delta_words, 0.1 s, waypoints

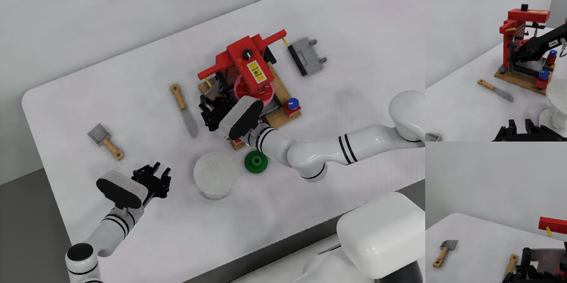R -12 1291 395, -61 57 55, 67 0 74, 12. L -115 1308 244, 37 64 67, 88 0 -48, 20. Camera 1420, 0 97 23, 100 0 0

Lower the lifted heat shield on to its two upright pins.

R down 10 tipaway 0 close 12 L right 0 tipaway 0 close 1
